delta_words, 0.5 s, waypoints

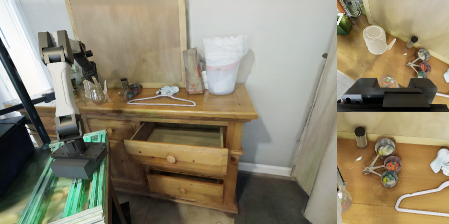R -485 239 1013, -3 75 66, 97 -14 20, 27. Camera 385, -4 44 90, 100 10 0

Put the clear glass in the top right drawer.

R right 23 down 54 away 1 tipright 3 close 1
